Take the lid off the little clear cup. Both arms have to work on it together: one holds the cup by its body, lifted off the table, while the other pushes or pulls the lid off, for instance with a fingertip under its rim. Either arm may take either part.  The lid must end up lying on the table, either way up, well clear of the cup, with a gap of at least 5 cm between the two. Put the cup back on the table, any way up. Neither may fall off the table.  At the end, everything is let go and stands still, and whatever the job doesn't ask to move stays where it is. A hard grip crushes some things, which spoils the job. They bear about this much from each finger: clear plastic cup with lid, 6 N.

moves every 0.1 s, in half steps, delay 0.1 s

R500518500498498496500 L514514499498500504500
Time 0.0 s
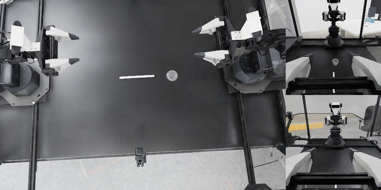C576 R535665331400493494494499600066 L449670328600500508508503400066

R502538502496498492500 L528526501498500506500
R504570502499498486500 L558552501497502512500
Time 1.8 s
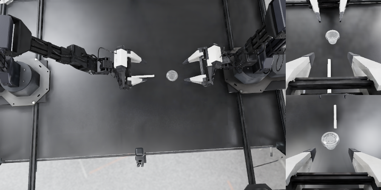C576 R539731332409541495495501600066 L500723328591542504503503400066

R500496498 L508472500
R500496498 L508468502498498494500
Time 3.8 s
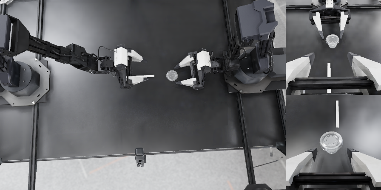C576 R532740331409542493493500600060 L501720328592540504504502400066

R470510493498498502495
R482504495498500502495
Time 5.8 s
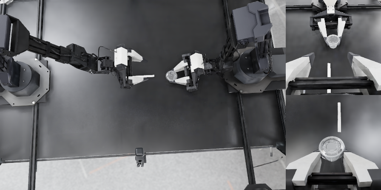C576 R526741329409541492492500600032 L501720328592540504504502400066

R458442508500504500500 L514496509500498508500
R438452511500506500500 L515496511500498508500
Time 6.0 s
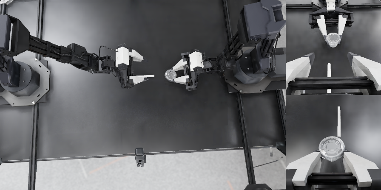C576 R524737330409541493492500600032 L502720329591542505504502400066

R427468513498506502500 L515498513500498508500
R438482511498506502500 L511496514500498506500
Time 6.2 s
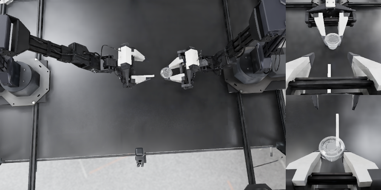C576 R518733330409542494493500600032 L503720329590544505505501400066

R454490510 L509498512
R476494505 L504498508
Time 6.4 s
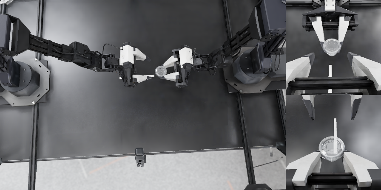C576 R514732331409541495494500600032 L504720329589546505505502400066

R486498505 L502500508
R492500502 L502500508
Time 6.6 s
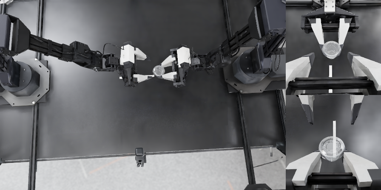C576 R512732331409541495495500600032 L504720330589546505505502400066

R494500500 L500502508
R494502500 L500502506
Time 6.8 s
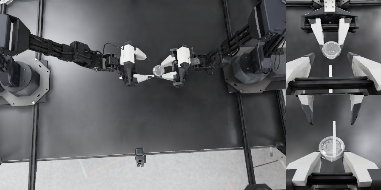C576 R512731331409541495495500600032 L504719330589546505505502400066

R494500500 L500502504
R494500500
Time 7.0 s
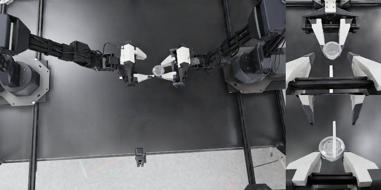C576 R512731331409541495495500600032 L504719330589546505505502400066

hold
hold
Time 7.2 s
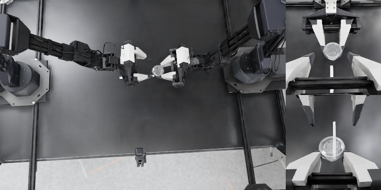C576 R511732331409541495495500600032 L505719331589546506505502400066

hold
hold
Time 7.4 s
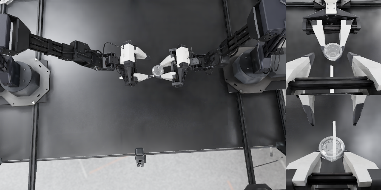C576 R511732331409541496495500600032 L505719331589546506505502400066

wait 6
L516514499500500502495
L530526499500500500495
L540532498500500500495
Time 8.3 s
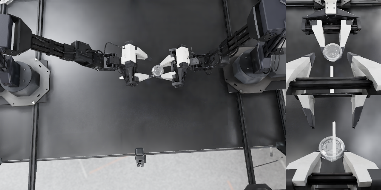C576 R511732331409541496495500600032 L505720331589546506505502400064

L542530498500500500495
L536518496500502500495
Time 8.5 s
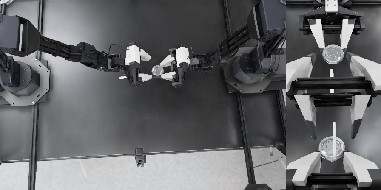C576 R511732331409541496495500600032 L510724331588546506506501400060

L526512495500502500495
L512506493502502500495
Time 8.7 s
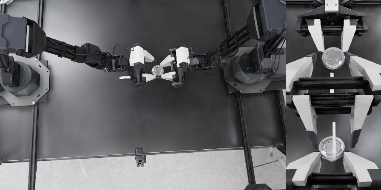C576 R511732331409541496495500600032 L512725331588546506506501400057

L504502494500502500495
L500500494500502500495
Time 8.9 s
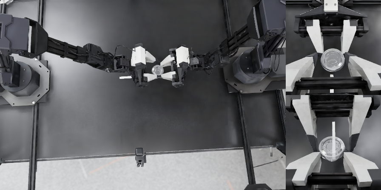C576 R511732332409541496496500600032 L513726331588546506506501400054

L502498494500502500495
L502498496502500500495
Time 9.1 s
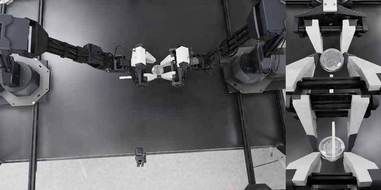C576 R511732332409541496496500600032 L513726331588546505505501400050

L502500496500500500495
hold
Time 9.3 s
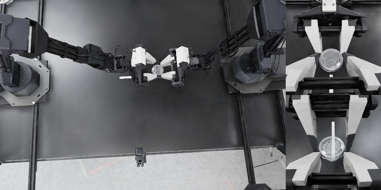C576 R511732332409541496496500600032 L513726331588546505505502400047

hold
L502498496
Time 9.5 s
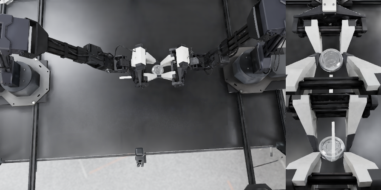C576 R511732332409541496496500600032 L513726331588547506505502400047

L500496498
L500490498
L500484500
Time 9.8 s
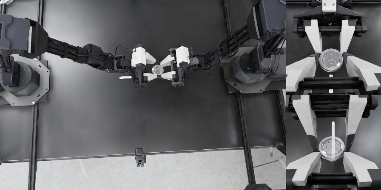C576 R511732332409541496496500600032 L513726331588547505505502400047

L500480500
L500470500
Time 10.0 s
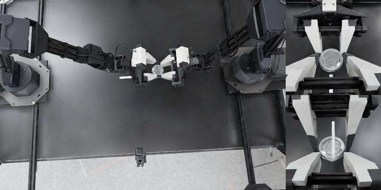C576 R511732332409541496496500600032 L513726331588547505505502400047

L500462498
L502458500
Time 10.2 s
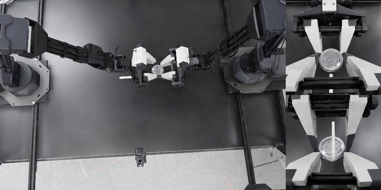C576 R511732332409540496496500600032 L513726331587548505505502400047

L502454498
L500466500
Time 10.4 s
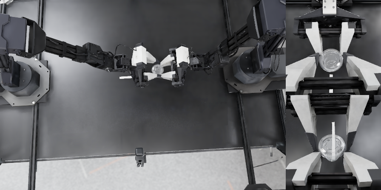C576 R511731332409540496496500600032 L513724331587548505505502400047

L502472500
L502476500
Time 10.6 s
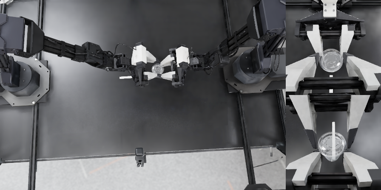C576 R511732332409540496496500600032 L513723331587548505505502400047

L502476500
L502478500
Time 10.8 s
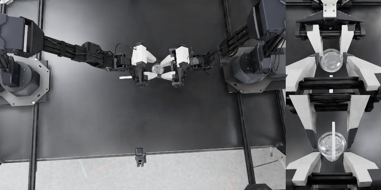C576 R511732332409541496496500600032 L513723331587548505505502400047

L500478500
L500484500
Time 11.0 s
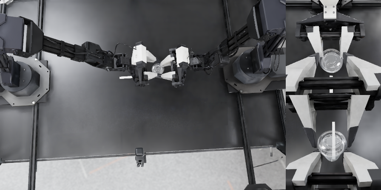C576 R511732332409541496496500600032 L514722331588548505505502400047

L498492500
hold
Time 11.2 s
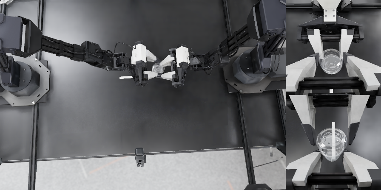C576 R511732332409541496496500600032 L514721331588547505505502400047

hold
hold
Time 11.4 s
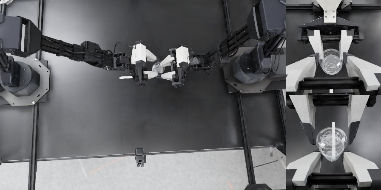C576 R511732332409541496496500600032 L514720331588546505505502400047

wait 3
R500502500 L476504499
R500506500 L456508496
R502518500 L420520493
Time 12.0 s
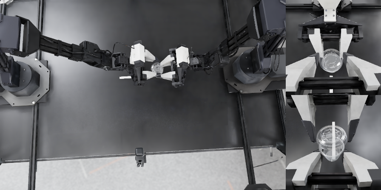C576 R511732332409540496496500600032 L511720331588546505505502400047

R502530500 L394532493
R502536500 L387548491
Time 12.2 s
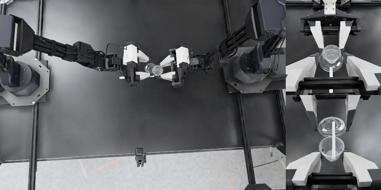C576 R511732332409540496496500600032 L507721330589546505505502400047

R502538500 L391562491
R500534500 L412572494
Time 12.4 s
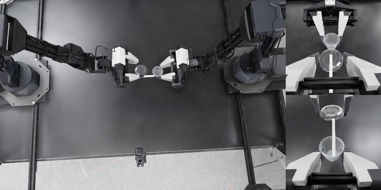C576 R511736332409541496496501600032 L495725329589546505505502400047

R496528500 L430578493
R494522498 L452584496
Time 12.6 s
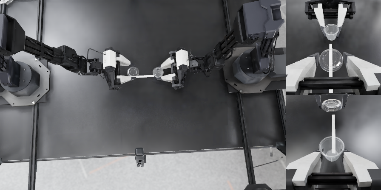C576 R512739332409541496496501600032 L488729329590544506505502400047

R494518500 L464584496500500506500
R496512500 L476566497500500506500
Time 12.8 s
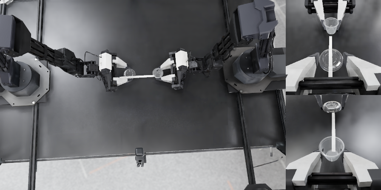C576 R512740332409541496496501600032 L485733329590543506505502400047

R496508500 L480554499500500508500
R496504500 L484540499500500508500
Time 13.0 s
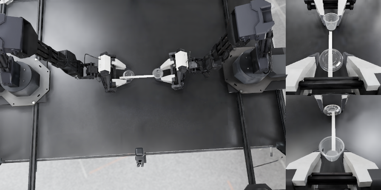C576 R512741332409541496496501600032 L484737329590543506506502400047

R494502500 L484534497500502508500
R494502500500500500527 L486528499500502508518
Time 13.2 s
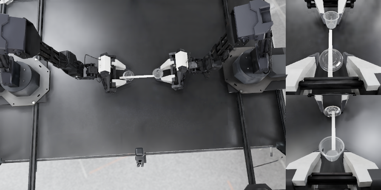C576 R512742332409541496496501600032 L483738329590543506506502400047

R494502500500500500527 L486528499498500508518
R498502500500500500516 L486528499498500508511
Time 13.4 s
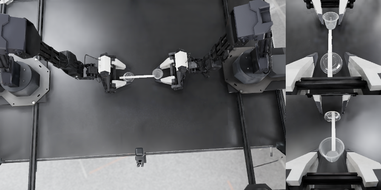C576 R511742332409541496496501600050 L483739329590543505505502400058

L486528499500500508500
L490520498500500506500
